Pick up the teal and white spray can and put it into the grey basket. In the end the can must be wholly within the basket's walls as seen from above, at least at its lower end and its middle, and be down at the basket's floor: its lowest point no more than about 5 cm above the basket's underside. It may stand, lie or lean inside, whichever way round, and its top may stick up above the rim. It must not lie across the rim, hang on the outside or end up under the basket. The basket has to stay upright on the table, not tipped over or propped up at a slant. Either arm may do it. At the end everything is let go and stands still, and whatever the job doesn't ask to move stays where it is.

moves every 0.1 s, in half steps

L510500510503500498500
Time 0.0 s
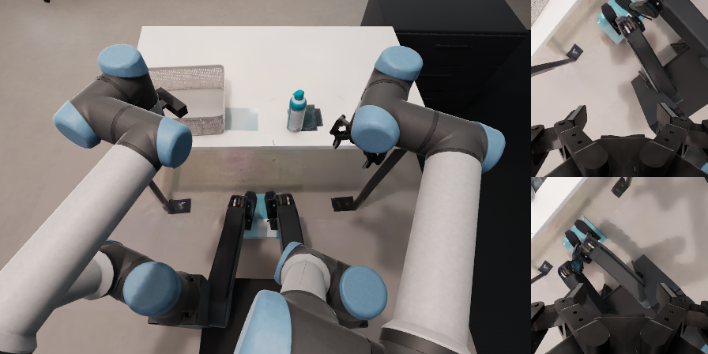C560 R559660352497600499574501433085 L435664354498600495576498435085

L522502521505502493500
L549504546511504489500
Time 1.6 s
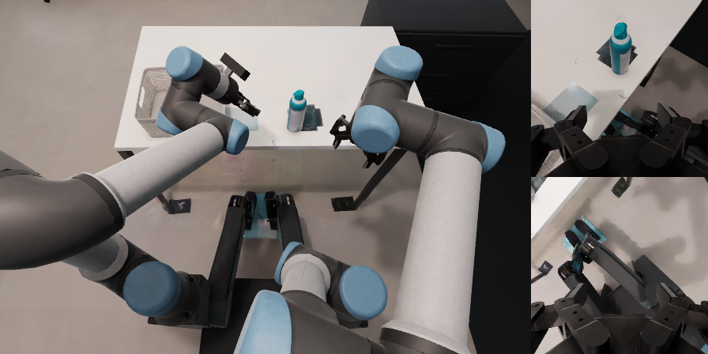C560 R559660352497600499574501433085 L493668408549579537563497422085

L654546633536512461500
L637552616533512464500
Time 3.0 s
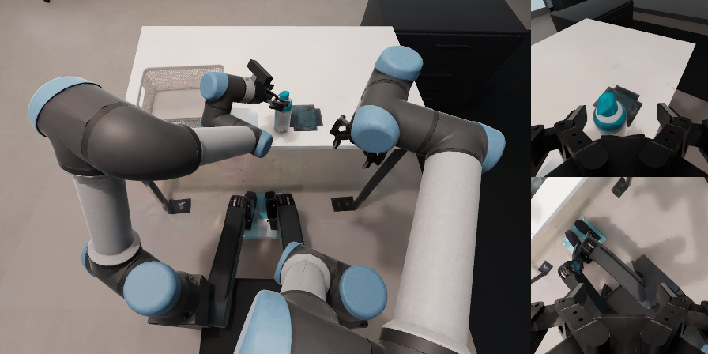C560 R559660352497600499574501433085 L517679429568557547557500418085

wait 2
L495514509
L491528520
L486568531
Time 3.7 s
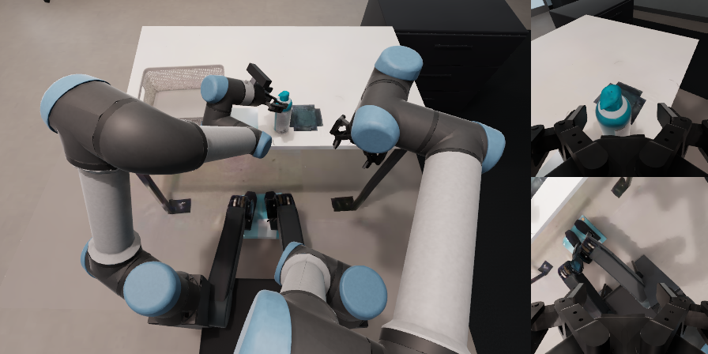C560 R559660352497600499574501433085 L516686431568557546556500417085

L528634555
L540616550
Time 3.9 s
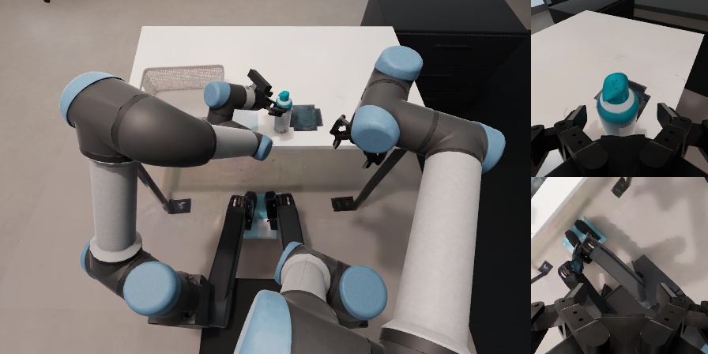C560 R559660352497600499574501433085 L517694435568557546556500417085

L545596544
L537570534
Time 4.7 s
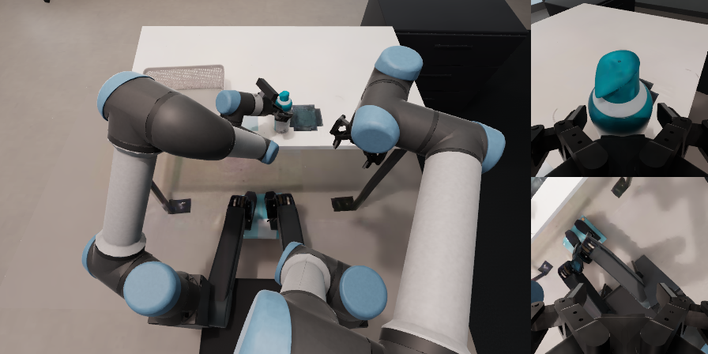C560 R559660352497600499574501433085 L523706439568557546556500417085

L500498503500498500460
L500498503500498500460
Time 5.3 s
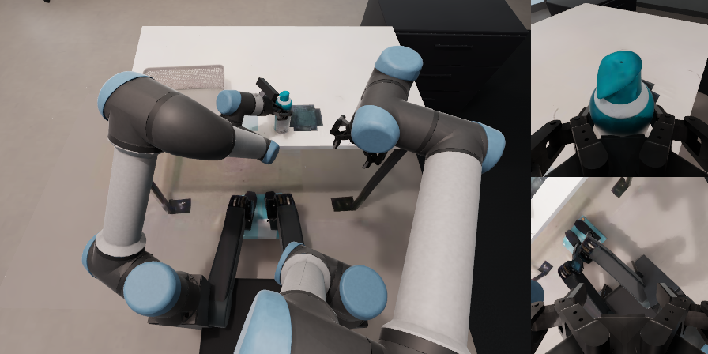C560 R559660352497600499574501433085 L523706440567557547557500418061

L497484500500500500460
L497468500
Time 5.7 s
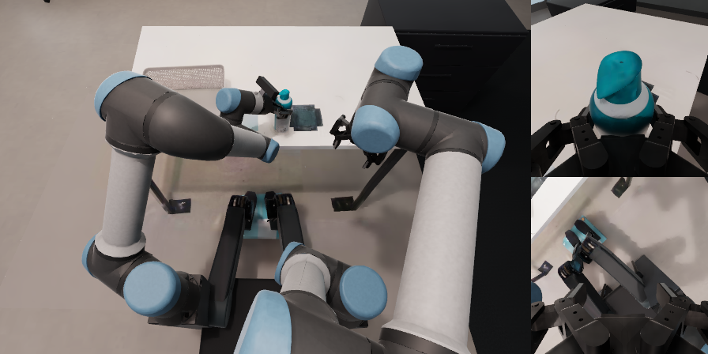C560 R559660352497600499574501433085 L523704440567558547557500418061

L434372514500490500490
L405350519500486500490
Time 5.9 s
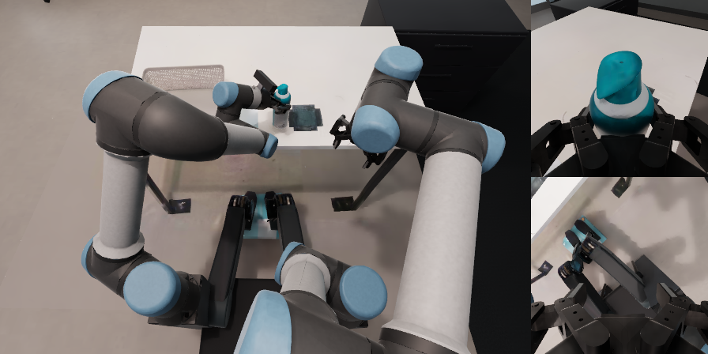C560 R559660352497600499574501433085 L520696441566558548558500419061

L370344526502482499490
L344346532502478499490
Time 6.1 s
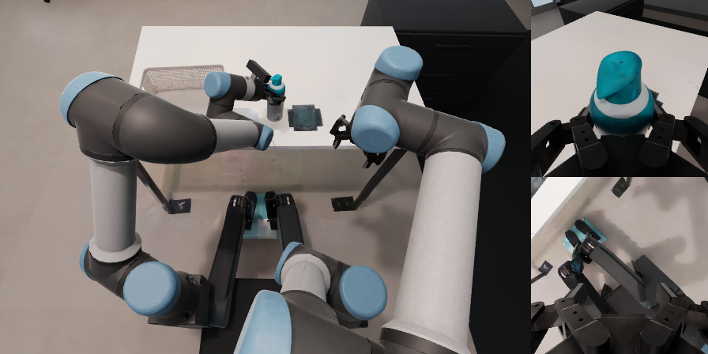C560 R559660352497600499574501433085 L513687442565558550561500421061

L321360535502474499490
L308372537500472500490
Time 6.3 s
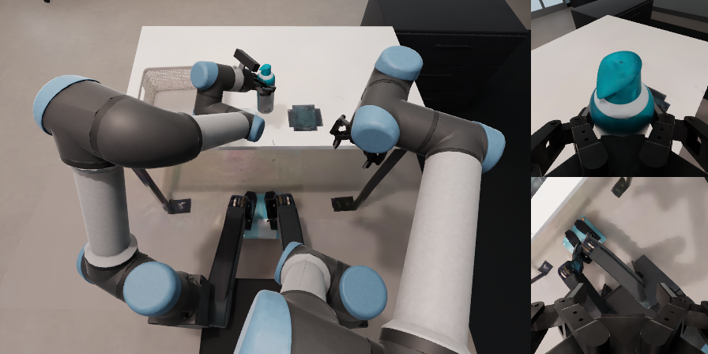C560 R559660352497600499574501433085 L503678445562557553565500424061

L295392540500470500490
L287406541500470500490
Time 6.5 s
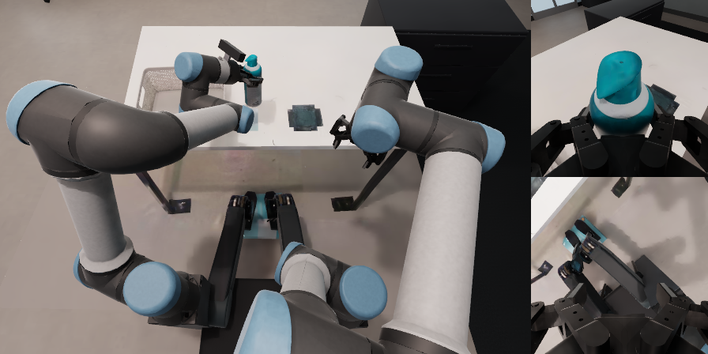C560 R559660352497600499574501433085 L491672447558558557570500429061

L279422542502470499490
L274436543502468499490
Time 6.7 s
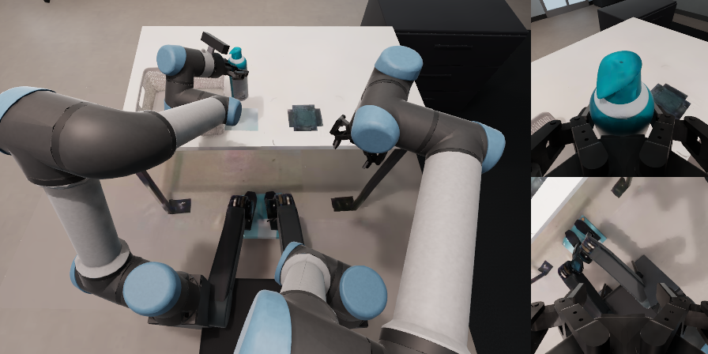C560 R559660352497600499574501433085 L478667450555558561575500433061

L271454543502468499490
L270468544502468499490
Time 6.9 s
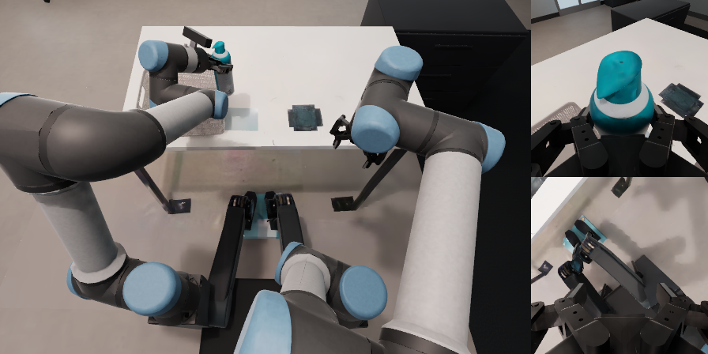C560 R559660352497600499574501433085 L464665453550558564579500439061

L271486543503468500490
L274498543501468502490
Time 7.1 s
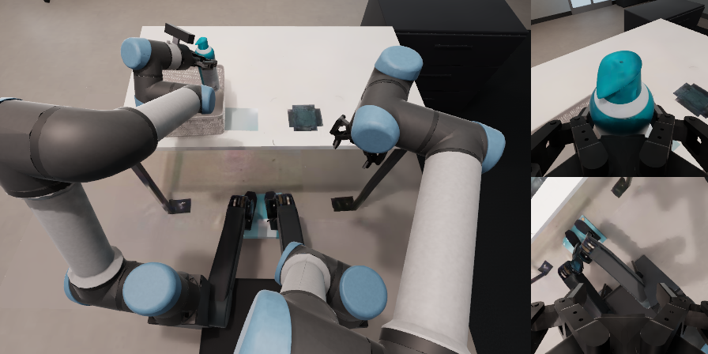C560 R559660352497600499574501433085 L451663455546557568583500444061

L295512540501470502490
L316520535500474500490
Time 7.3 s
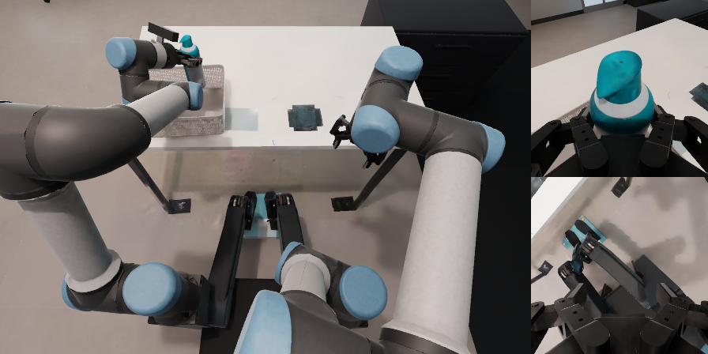C560 R559660352497600499574501433085 L438664458541558571586500450061

L356522527500480500490
L389520521500484500490
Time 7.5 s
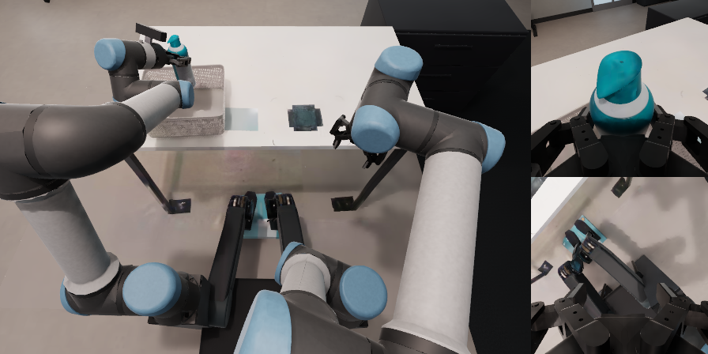C560 R559660352497600499574501433085 L428665460538558573589500454061

L429514513500490500490
L458508508
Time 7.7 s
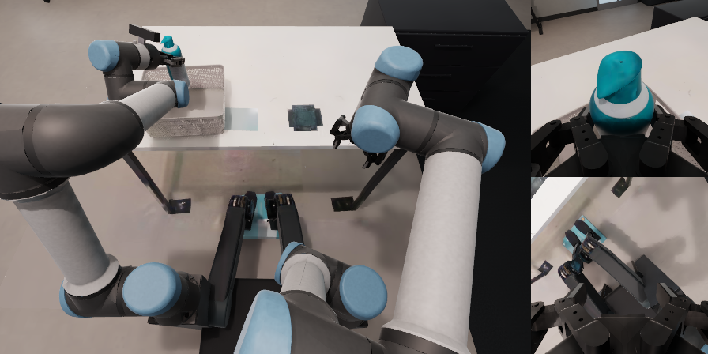C560 R559660352497600499574501433085 L423667461536558573590500456061

L477502506
L487500503
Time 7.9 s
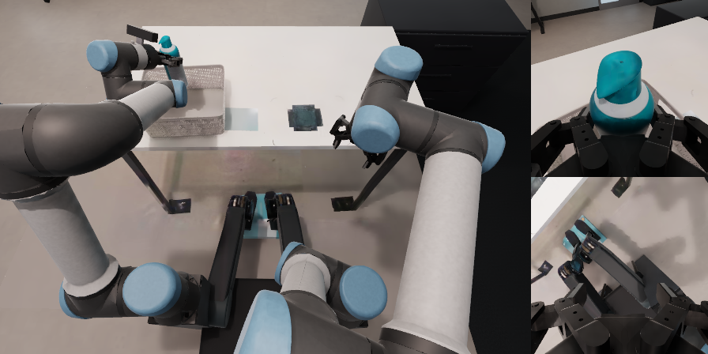C560 R559660352497600499574501433085 L422667461535558574590500457061

L493500501
L496500501
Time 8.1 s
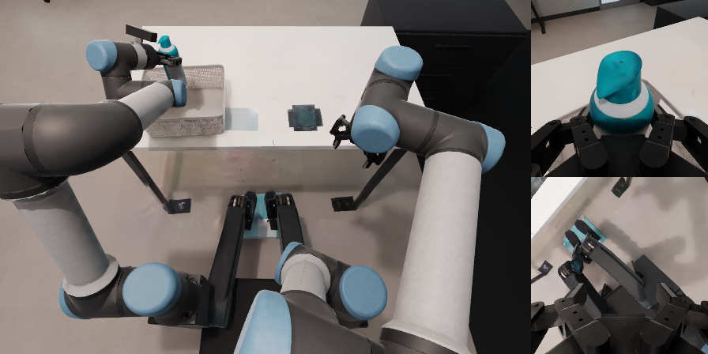C560 R559660352497600499574501433085 L421667461535558574590500457061

hold
hold
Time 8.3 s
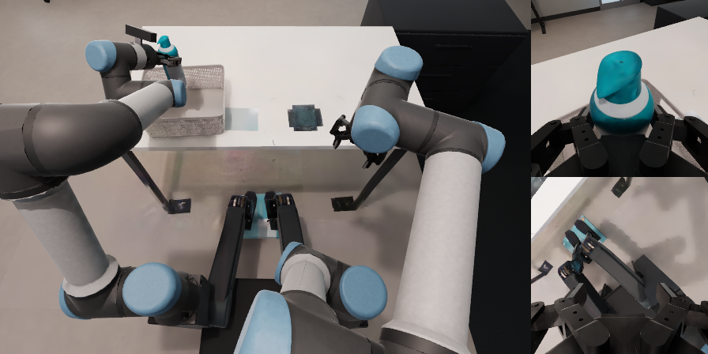C560 R559660352497600499574501433085 L421667461535558574590500457061

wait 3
L502514499
L502528499
L502562499
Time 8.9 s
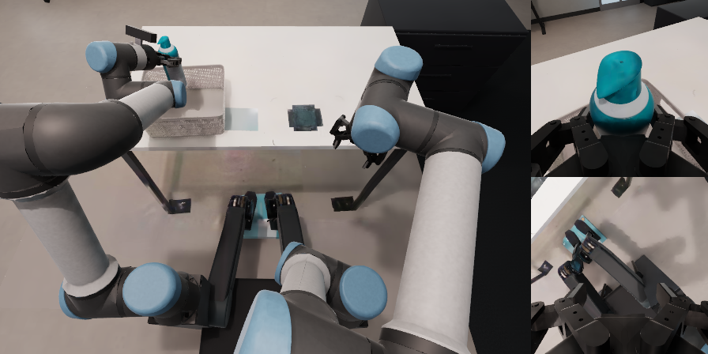C560 R559660352497600499574501433085 L421668461535557574590500457061

L502594499
L502628499
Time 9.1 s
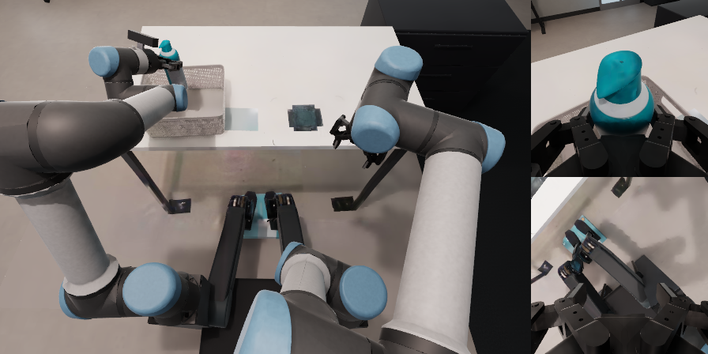C560 R559660352497600499574501433085 L421671461535557574590500457061

L502654499
L502658499
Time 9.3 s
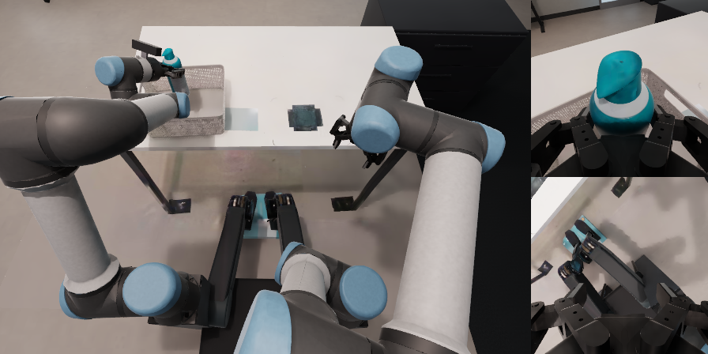C560 R559660352497600499574501433085 L421679462535557574590500457061

L502656496
L502632496
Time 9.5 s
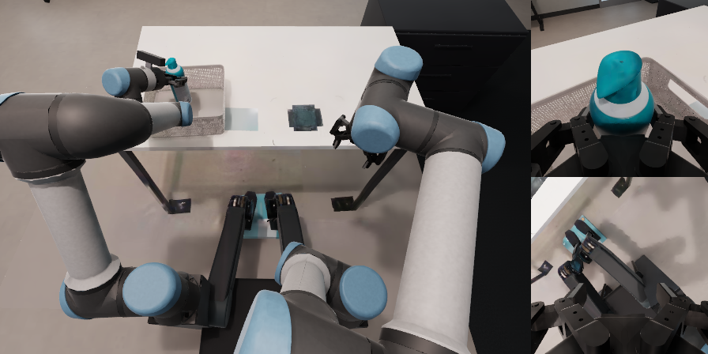C560 R559660352497600499574501433085 L421688462535557574590500457061

L502610496
L502584496
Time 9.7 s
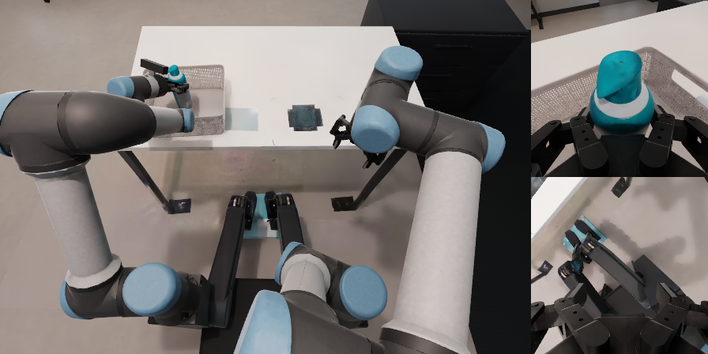C560 R559660352497600499574501433085 L421697462535557574590500457061

L502564496
L502546496
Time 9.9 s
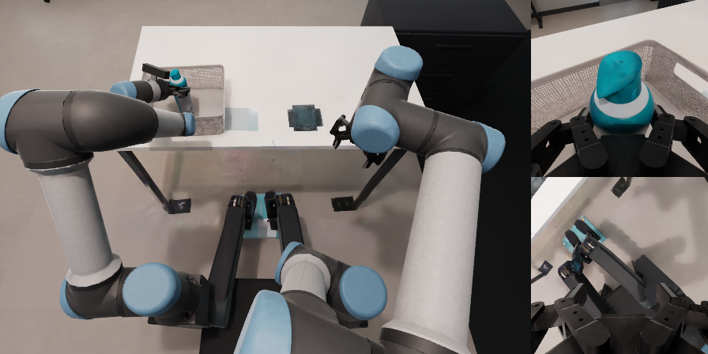C560 R559660352497600499574501433085 L421701462535557574590500457061

L502534496
L500524497
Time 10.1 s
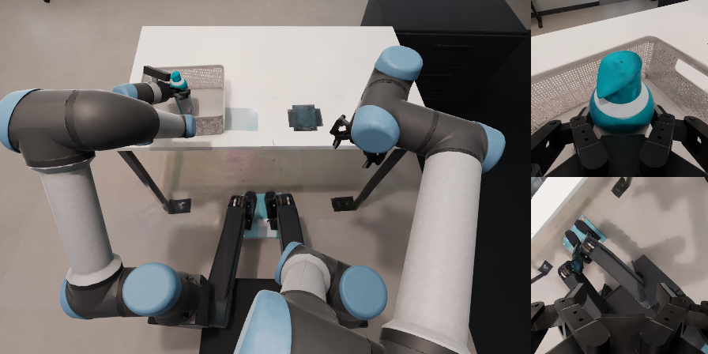C560 R559660352497600499574501433085 L421703461535557574590500457061

L502516499
L502510499
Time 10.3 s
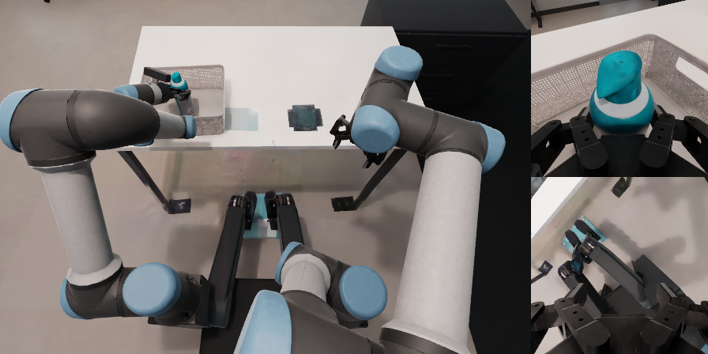C560 R559660352497600499574501433085 L421704461535557574590500457061

L502508499
L502506499
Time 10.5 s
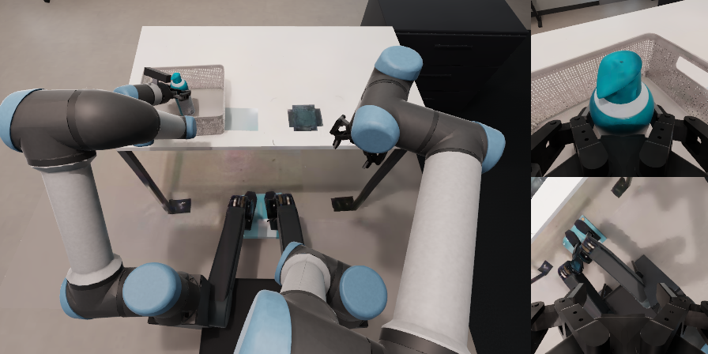C560 R559660352497600499574501433085 L421704461535557574590500457061

L502504499
hold
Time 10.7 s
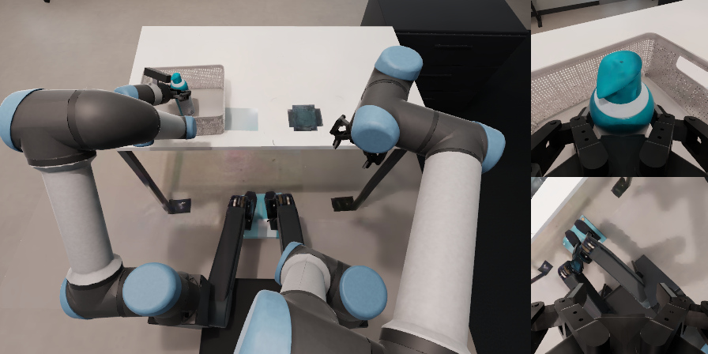C560 R559660352497600499574501433085 L421705461535557574590500457061

hold
hold
L500500497500500500524
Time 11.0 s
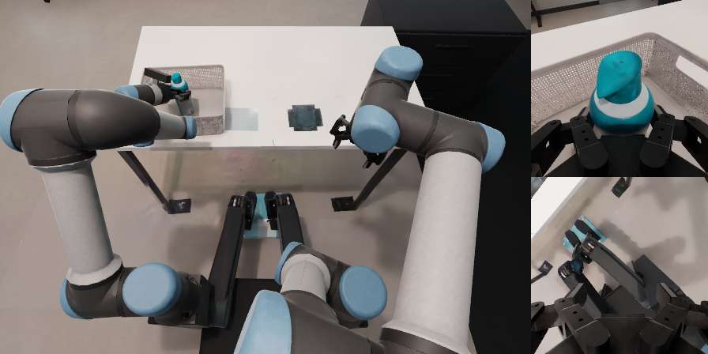C560 R559660352497600499574501433085 L421705461535558574590500457061

L500500497500500500524
L500500497500500500524
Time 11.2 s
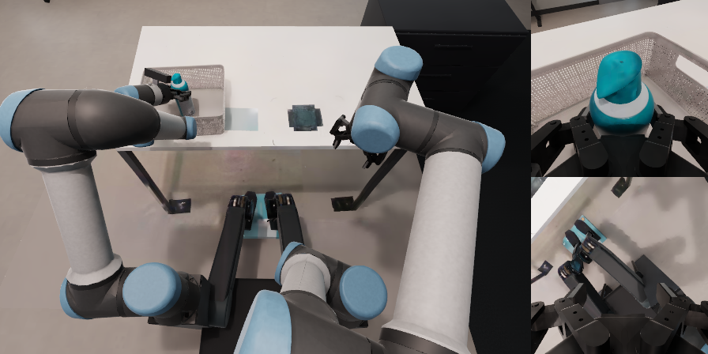C560 R559660352497600499574501433085 L421705461535558574590500457064

L499498498500500500524
L494490489500500500519
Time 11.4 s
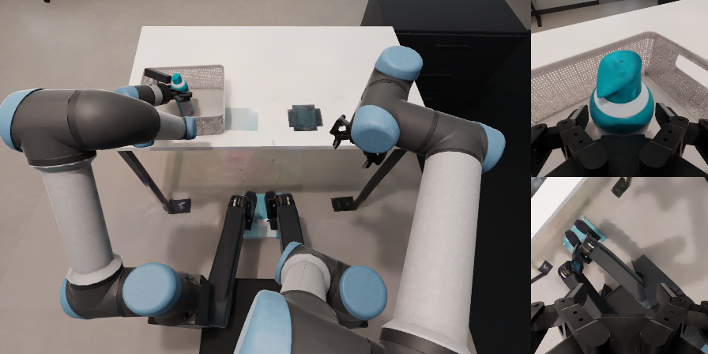C560 R559660352497600499574501433085 L421705461535558574590500457081

L490480480
L478458456
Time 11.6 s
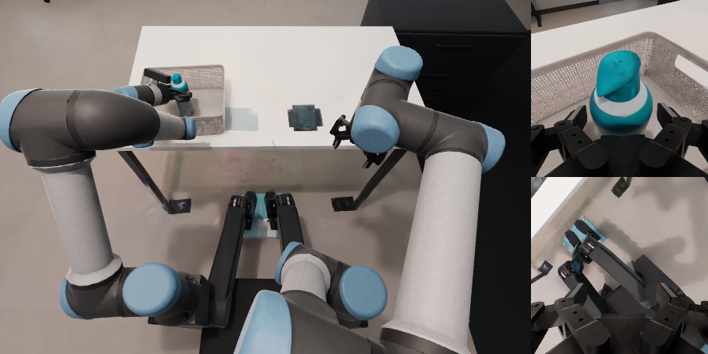C560 R559660352497600499574501433085 L421704460535558574590500457085

L469440438
L457410417
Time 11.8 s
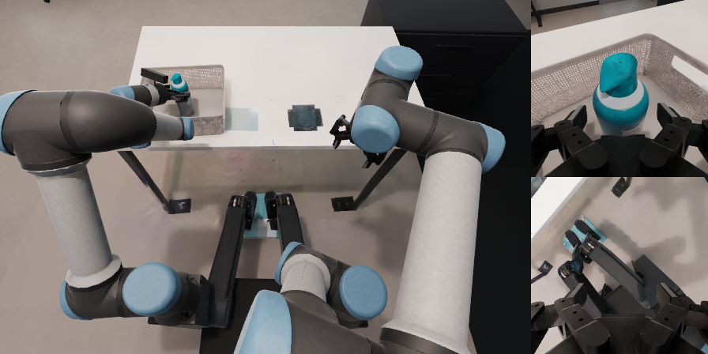C560 R559660352497600499574501433085 L419701457535558574590500457085

L452388403
L453378405
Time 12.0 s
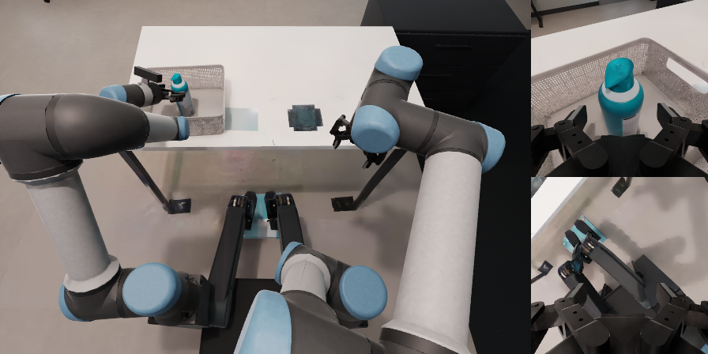C560 R559660352497600499574501433085 L417695451535558574590500457085

L456378412
L467398432
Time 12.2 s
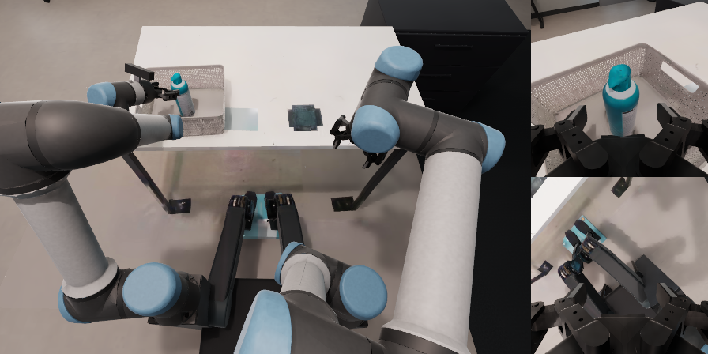C560 R559660352497600499574501433085 L414688446535558574590500457085

L475416449
L482444468
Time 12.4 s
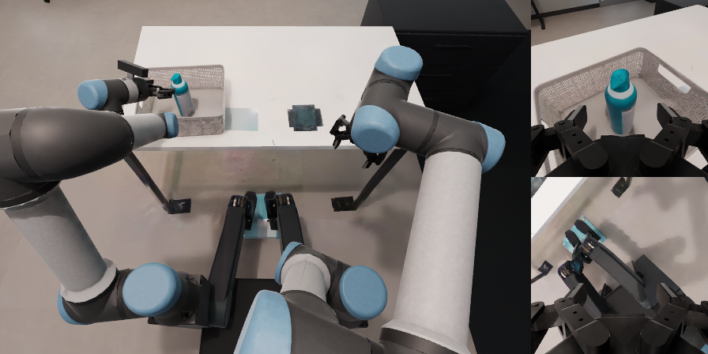C560 R559660352497600499574501433085 L413682443535558574590500457085

L490466480
L491480489
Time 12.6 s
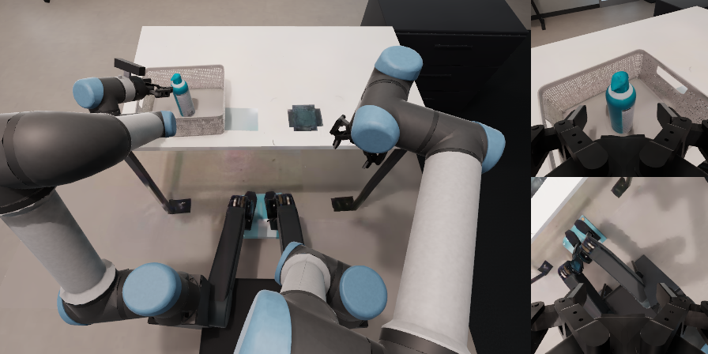C560 R559660352497600499574501433085 L412680441535558574590500457085

L495490494
L495494497
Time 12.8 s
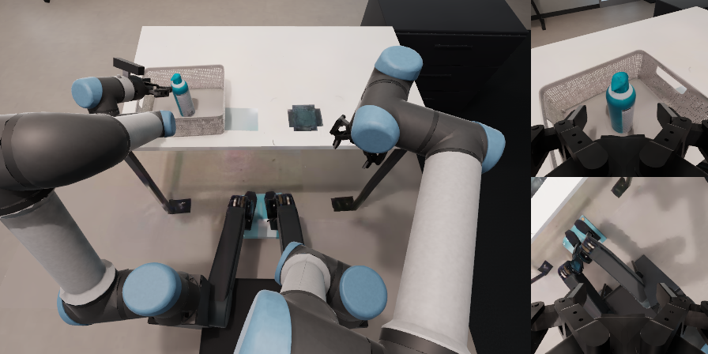C560 R559660352497600499574501433085 L412679441535558574590500457085

L496496498
L497498500
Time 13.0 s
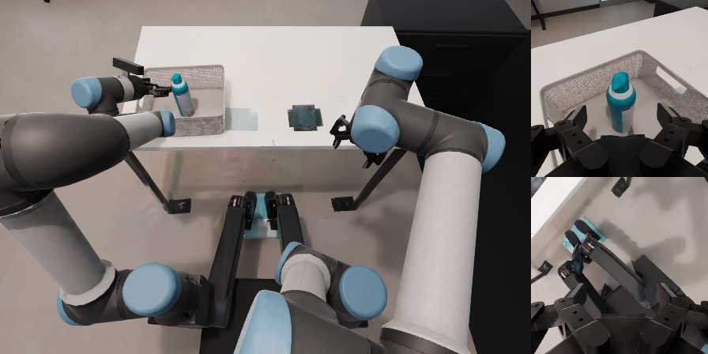C560 R559660352497600499574501433085 L412679441535558574590500457085

hold
hold
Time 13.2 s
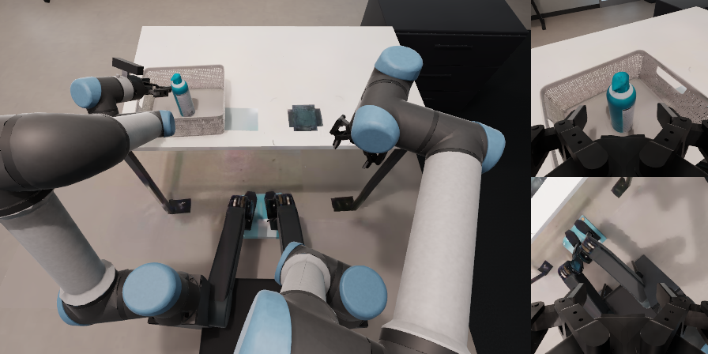C560 R559660352497600499574501433085 L411679441535558574590500457085

hold
hold
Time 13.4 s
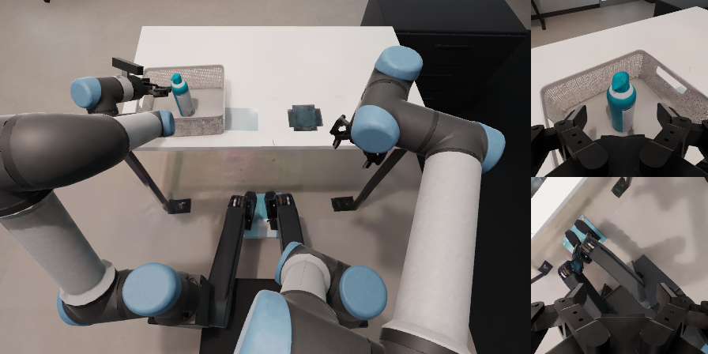C560 R559660352497600499574501433085 L411679441535558574590500457085

hold
hold
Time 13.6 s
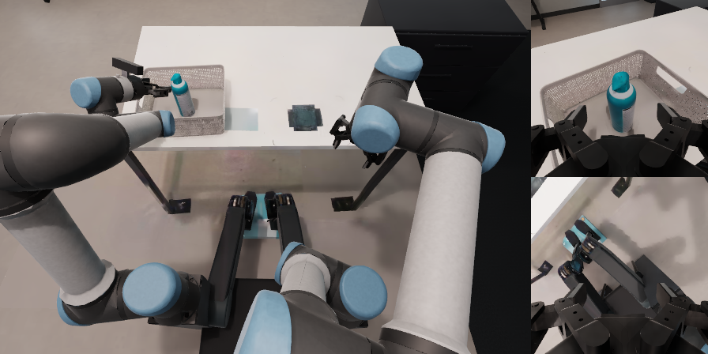C560 R559660352497600499574501433085 L411679441535558574590500457085

hold
hold
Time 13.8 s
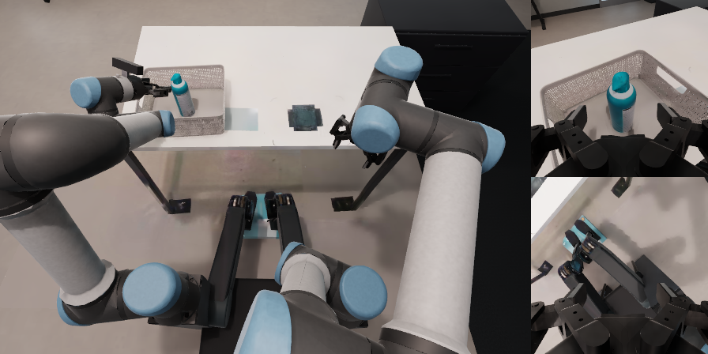C560 R559660352497600499574501433085 L411679441535558574590500457085

hold
hold
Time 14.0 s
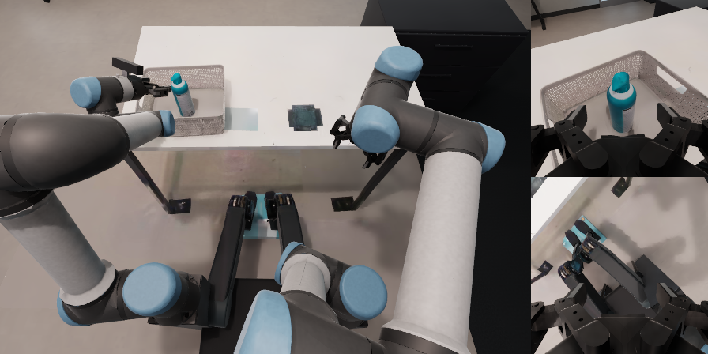C560 R559660352497600499574501433085 L411679441535558574590500457085

hold
hold
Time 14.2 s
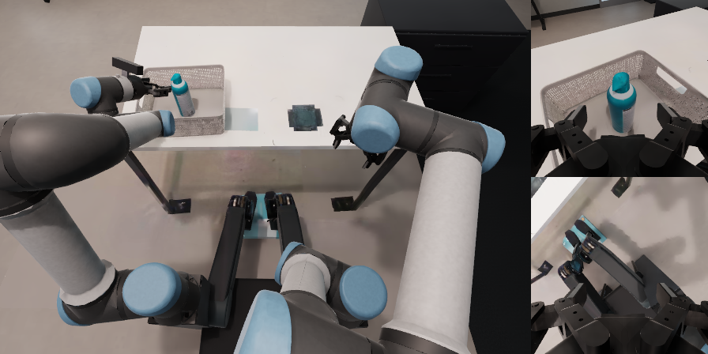C560 R559660352497600499574501433085 L411679441535558574590500457085

done
